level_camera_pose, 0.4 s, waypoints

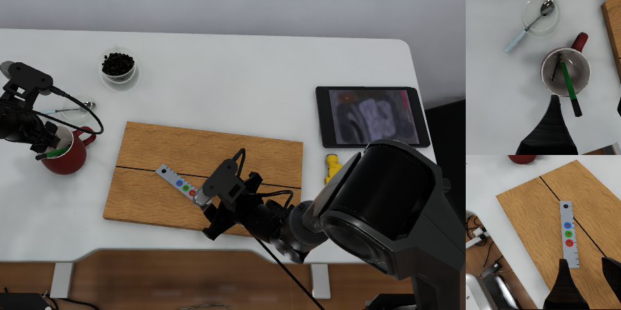R -9 741 254, -55 72 43, 62 0 79, 45. L -332 671 349, 3 96 26, 91 8 -40, 60. Camera 844, 4 91 42, 100 -4 0
R498685314445572543562500579045 L417668337503596526591508460060

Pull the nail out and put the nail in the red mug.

R498685314446572543561499579045 L418668336503597525591508459060
